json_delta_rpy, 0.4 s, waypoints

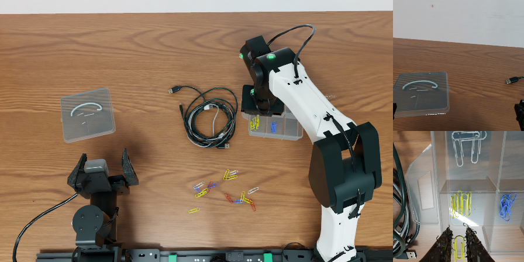R 386 -104 78, 2 0 -100, -11 -99 0, 7. L 240 270 166, 99 11 -13, 12 -99 2, 86. Camera 41 30 897, 34 3 -94, 1 -100 -3

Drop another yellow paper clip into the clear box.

{"right": {"position": {"x": -2.4, "y": -5.1, "z": -35.1}, "rotation": {"roll": -0.9, "pitch": 2.6, "yaw": -1.2}, "grip": 0.00}, "left": {"position": {"x": 0.0, "y": 0.0, "z": 0.3}, "rotation": {"roll": 0.0, "pitch": -0.1, "yaw": 0.0}}}
